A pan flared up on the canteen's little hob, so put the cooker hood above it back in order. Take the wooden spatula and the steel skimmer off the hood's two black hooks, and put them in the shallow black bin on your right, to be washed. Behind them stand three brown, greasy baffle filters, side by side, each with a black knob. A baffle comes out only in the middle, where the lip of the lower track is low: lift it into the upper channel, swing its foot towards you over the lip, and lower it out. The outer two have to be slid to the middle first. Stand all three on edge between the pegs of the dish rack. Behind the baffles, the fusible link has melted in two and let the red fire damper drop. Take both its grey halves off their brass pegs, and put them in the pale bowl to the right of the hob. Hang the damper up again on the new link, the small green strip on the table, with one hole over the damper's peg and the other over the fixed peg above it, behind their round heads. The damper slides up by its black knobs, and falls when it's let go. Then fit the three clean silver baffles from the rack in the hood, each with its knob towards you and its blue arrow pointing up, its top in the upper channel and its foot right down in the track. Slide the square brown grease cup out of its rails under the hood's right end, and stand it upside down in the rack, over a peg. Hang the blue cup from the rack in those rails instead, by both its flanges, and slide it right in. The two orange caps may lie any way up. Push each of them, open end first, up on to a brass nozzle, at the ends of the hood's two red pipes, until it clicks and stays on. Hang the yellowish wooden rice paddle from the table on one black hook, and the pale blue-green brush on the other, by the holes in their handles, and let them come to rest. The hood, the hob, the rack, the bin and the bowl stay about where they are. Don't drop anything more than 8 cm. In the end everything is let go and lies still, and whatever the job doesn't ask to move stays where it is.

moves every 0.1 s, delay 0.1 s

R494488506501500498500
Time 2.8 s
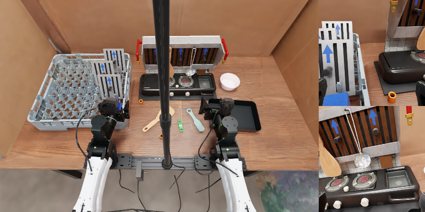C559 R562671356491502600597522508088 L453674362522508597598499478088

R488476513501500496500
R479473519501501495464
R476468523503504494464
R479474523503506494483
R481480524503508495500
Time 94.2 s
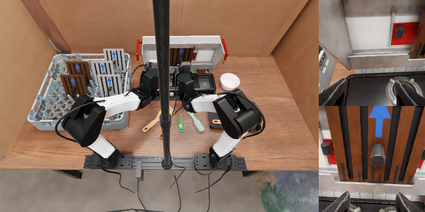C559 R530672402498516599600497503042 L495665400507530595600504491048

R534485492502498500500 L526489507504494498500
R529486492502496500500 L525488507504494498500
R531489491502495500500 L530488506505494497500
R539489490502495500500 L539489506505495498500
R528488492502495500500 L528493504503495498500
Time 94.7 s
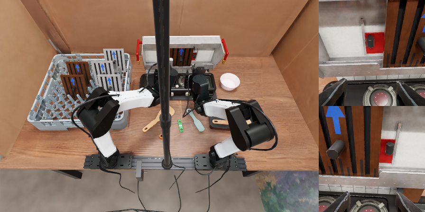C559 R545670398497517598600498504042 L510663401506527596600504492048

R525489491502494500500 L527490505504495497500
R528490490502493500500 L530487505505494496500
R536490488502494500500 L539488505505495496500
R525489490502494500500 L530492503504495496500
R525489489502493499500 L516495512503495497500
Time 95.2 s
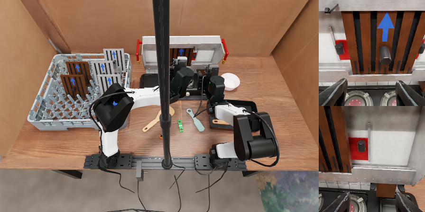C559 R558669395494518598600499507042 L526660402507522597600501493048

R530490489502493499500 L506496522502495498500
R536489488502494499500 L505497527502496498500
R531487486503492500500 L501500528502497499500
R526484485504492500500 L499502527
R521483486505492500500 L500501524
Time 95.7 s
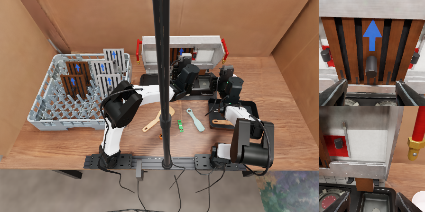C559 R573668391490520598600501510042 L529661408504520598600499496048

R516483488505492499500 L501500521
R508486491504494499500 L501501519
R502486494504495498500 L501504517500499500500
R500485496504497498500 L500506516
R503484497505499497500 L500505514499500501500
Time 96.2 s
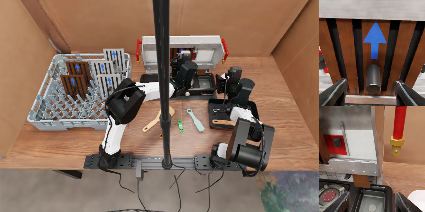C559 R578667388483519597599504517042 L529662414503520598600499497048

R504483497505500497500 L500505513
R505484498505501497500 L500504513
R504486499504501498500 L500505513499499502500
R503492500 L500505512
R502494501 L500502510
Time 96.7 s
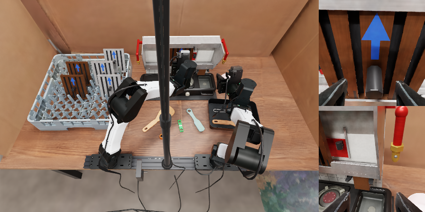C559 R578665387483517597599501517042 L529665417503521598600500496048

R501495501 L499501508
R501496501 L500500506
R501497500 L500500506
L500500506
L500500506
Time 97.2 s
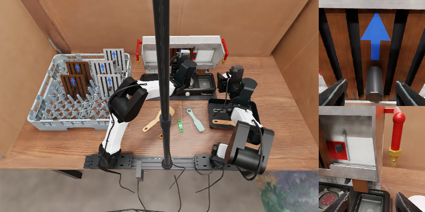C559 R578663387483516597599500517042 L529665418503521598600500497048

L499501505
L499501503
hold
hold
hold
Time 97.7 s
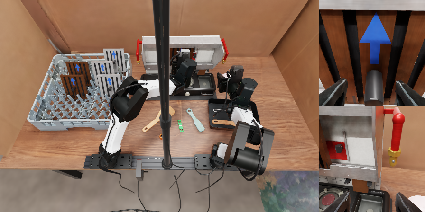C559 R578663387483515597599500517042 L529665419503522598600501497048

hold
hold
L500501500500500500460
L500500500500500500460
L500500500500500500475
L500501500500500500484
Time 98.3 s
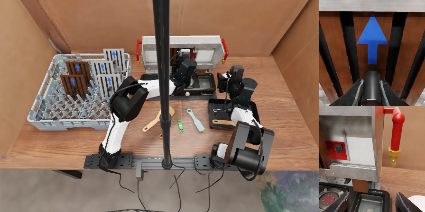C559 R578663387483516597599500517042 L529665419503522598600501497016

L500501500500500500484
L500501500500500500484
L499487499502500498490
L498474499503500497490
L498472499503500497490
L498470498504500497490
L498468498504500496490
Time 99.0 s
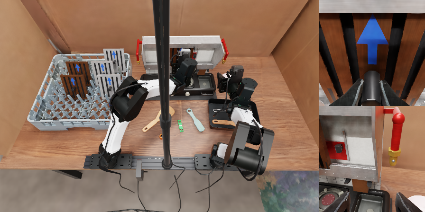C559 R578663387483516597599500517042 L529665419503522597600502497016

L498465498504499496490
L498469498504500496490
L498473498504500496490
L498477498504500496490
L499480498503500497490
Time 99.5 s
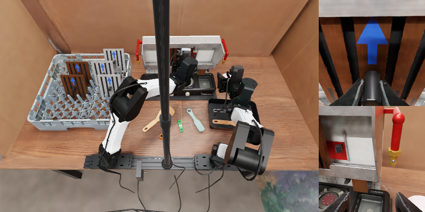C559 R578663387483516597599500517042 L530664419503524597600503496016

L499483498503500497490
L499486499502500497490
L499487499502500498490
L499486499502500498490
L500486499503500497490
L500486499503500497490
L500486498502500498490
L499486499502500498490
L499486499502500497490
L499486499502500497490
L500487499502500498490
L500487499502500498490
L500487499502500498490
L500487499502500498490
L499489499
L499492499
L500497499
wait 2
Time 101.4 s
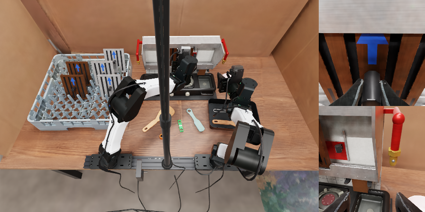C559 R578663387483516597599500517042 L529662419503522597600502496016

L500499499497500500490
L500499498493500500490
L500497497491499498490
L501496497491499497490
L501500497493499497490
L501504498495499497490
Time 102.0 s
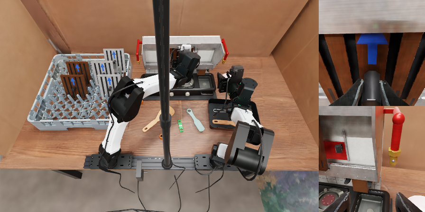C559 R578663387483516597599500517042 L529662418502534594600504496016

L500507499496499498490
L500510499495499498490
L500512499495499498490
L500514500496499498490
L499516500496499499490
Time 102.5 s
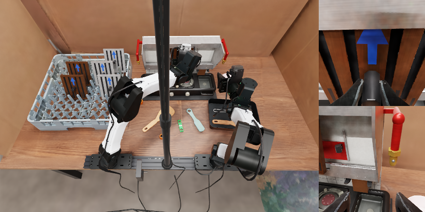C559 R578663387483516597599500517042 L529662417502539592600504496016

L498518499496499500490
L498520499496499501490
L497522499496499502490
L496523499496498502490
L497525497495498502490
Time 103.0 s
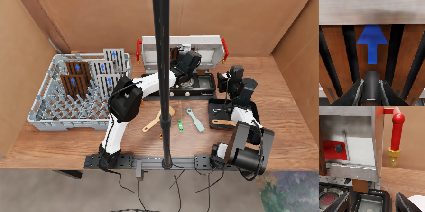C559 R578663387483516597599500517042 L530663417504540592600502495016

L497528496495499503490
L499529495494499503490
L499531494494500503490
L499531494494499503490
L500531494494499503490
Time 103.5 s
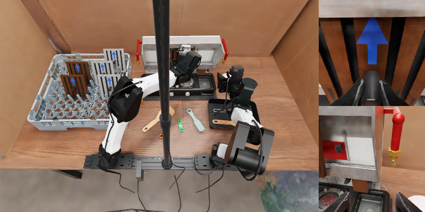C559 R578663387483516597599500517042 L529664416503542591600502495016

L500533493494500504490
L502534491494500503490
L502535491494500504490
L501531492495500503490
L499529495495499503490
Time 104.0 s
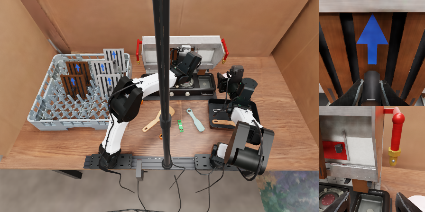C559 R578663387483516597599500517042 L530665416504542590600501495016

L497526497495499503490
L496523498496499503490
L496520500497498502490
L495518501497498502490
L496516501498498502490
L497516500498498502490
L496517500497498502490
L496517500497498502490
L497516500498498501490
L497516501498498501490
L497516500498498502490
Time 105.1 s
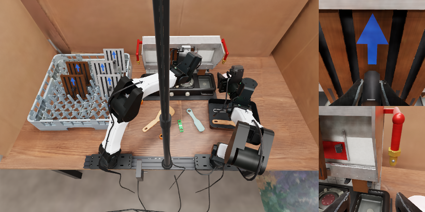C559 R578663387483516597599500517042 L530665416504543590600500495016

L497516500498499502490
L497515500498499503490
L497515500498499503490
L497514500498499503490
L497512501498499502490
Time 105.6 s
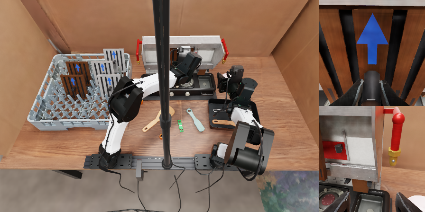C559 R578663387483516597599500517042 L530666415504543590600500496016

L498509501
L498504501
L499501500
hold
hold
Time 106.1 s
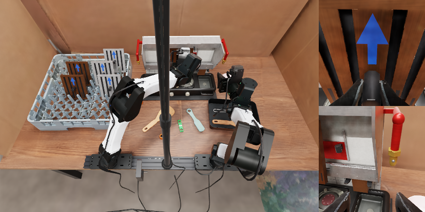C559 R578663387483516597599500517042 L529669416503544590600501496016

L498495487502499500490
L497490475503498499490
L498489462503498498490
L503475455505500495490
L505466466507500493490
L493464472507500494490
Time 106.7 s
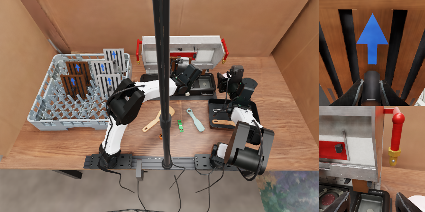C559 R578663387483516597599500517042 L527676405499547588600506498016

L480469472506499495490
L476472473505499496490
L473471478504500495490
L470473482504501496490
L464477484502502497490
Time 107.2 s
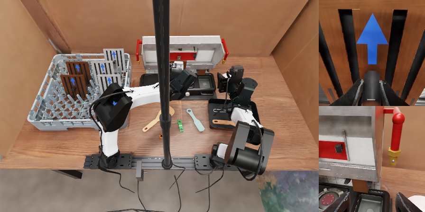C559 R578663387483516597599500517042 L518672396498545589600505499016

L473479489502502497490
L472480491502503497490
L471482490502503497490
L464483488502503498490
L474482491502504497490
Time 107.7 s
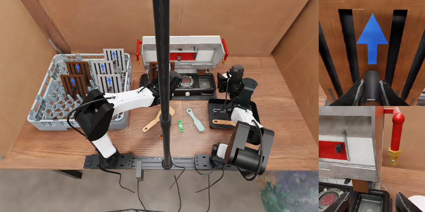C559 R578663387483516597599500517042 L502670392497545589600504502016

L475484490502504498490
L473487489501505498490
L466490488501504498490
L477488491502505497490
L479489492502505498490
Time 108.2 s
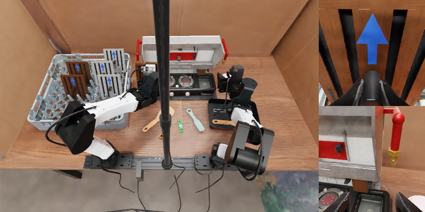C559 R578663387483516597599500517042 L486669389495545589600503504016

L476492491501506498490
L468494489501505498490
L479491492502506498490
L481492492501506498490
L478495492500507499490
